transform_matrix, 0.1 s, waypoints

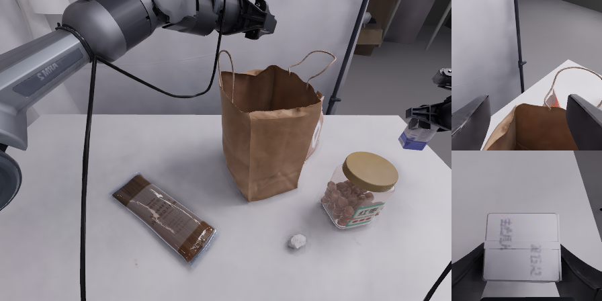R 471 -481 145, 61 -11 -79, -19 -98 -1, 50. L 477 -41 378, 66 -67 -33, -71 -70 -1, 61. Camera 10 0 479, 74 3 -67, 3 -100 -2
right matrix: 0.771 -0.193 0.607 0.471 -0.157 -0.981 -0.113 -0.481 0.617 -0.008 -0.787 0.145; gripper: 0.050
left matrix: 0.226 -0.713 0.663 0.477 -0.248 -0.701 -0.669 -0.041 0.942 -0.013 -0.335 0.378; gripper: 0.061

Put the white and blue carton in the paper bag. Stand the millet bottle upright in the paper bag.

right matrix: 0.763 -0.195 0.616 0.471 -0.163 -0.981 -0.109 -0.457 0.625 -0.018 -0.780 0.175; gripper: 0.009
left matrix: 0.246 -0.713 0.656 0.454 -0.264 -0.701 -0.663 -0.011 0.933 -0.010 -0.360 0.379; gripper: 0.062
